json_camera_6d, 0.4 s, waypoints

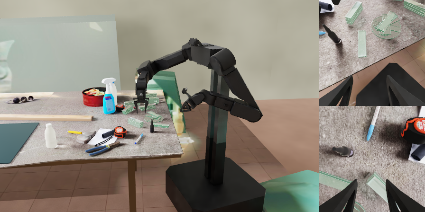R -118 38 1910, -1 100 -5, -100 -1 -4, 46. L 154 21 1916, -69 53 49, 38 -31 87, 53. Camera 809, 0 -94 -34
{"right": {"position": [-0.118, 0.038, 1.910], "rotation": [0.036, -0.048, -0.998, -0.999, -0.007, -0.035], "gripper": 0.046}, "left": {"position": [0.154, 0.021, 1.916], "rotation": [-0.612, -0.791, -0.016, 0.382, -0.313, 0.870], "gripper": 0.053}}

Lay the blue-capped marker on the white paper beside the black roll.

{"right": {"position": [-0.125, 0.064, 1.850], "rotation": [-0.137, -0.091, -0.986, -0.989, -0.051, 0.142], "gripper": 0.047}, "left": {"position": [0.154, 0.021, 1.916], "rotation": [-0.612, -0.791, -0.017, 0.382, -0.314, 0.869], "gripper": 0.054}}
